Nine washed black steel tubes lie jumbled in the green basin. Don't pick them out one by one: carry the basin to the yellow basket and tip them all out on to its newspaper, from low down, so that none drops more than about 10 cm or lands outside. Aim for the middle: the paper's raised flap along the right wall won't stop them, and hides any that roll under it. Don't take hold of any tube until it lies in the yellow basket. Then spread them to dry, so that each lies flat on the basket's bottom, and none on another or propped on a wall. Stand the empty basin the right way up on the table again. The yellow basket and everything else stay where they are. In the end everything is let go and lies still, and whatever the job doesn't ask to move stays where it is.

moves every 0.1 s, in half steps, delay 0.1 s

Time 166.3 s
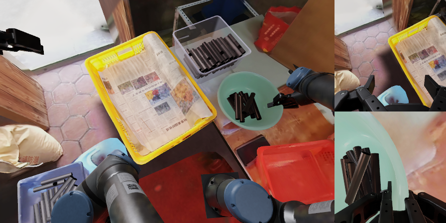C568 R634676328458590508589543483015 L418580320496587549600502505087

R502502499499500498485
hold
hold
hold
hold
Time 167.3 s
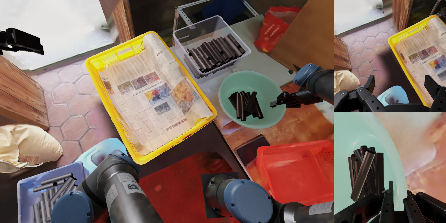C568 R635672329451587509585549484010 L418580320496587549600502505087

R502488503501500509490
R501496502501500502490
hold
hold
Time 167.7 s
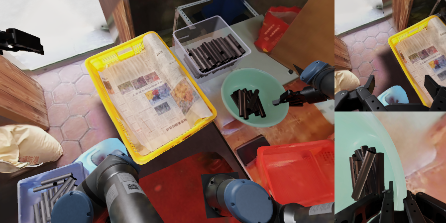C568 R636670329447584510583554484010 L418580320496587549600502505087

hold
hold
R500480504
R507428512
R513356518
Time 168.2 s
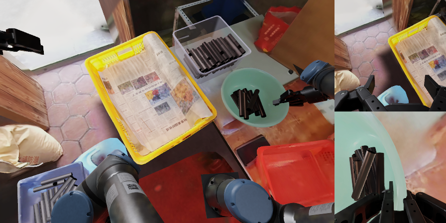C568 R636667330447585510583553484010 L418580320496587549600502505087

R510300513
R500282500
R490304487
R489364486
